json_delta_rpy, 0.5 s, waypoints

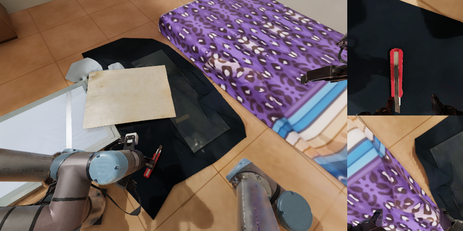R 371 -440 417, 47 -1 -88, -1 100 -1, 88. L 194 134 101, 24 -10 -97, 39 92 0, 59. Camera 84 9 758, 44 -2 -90, -1 -100 1

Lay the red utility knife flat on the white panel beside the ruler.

{"left": {"position": {"x": -30.8, "y": -24.1, "z": 0.0}, "rotation": {"roll": 0.0, "pitch": 0.4, "yaw": -1.6}}}
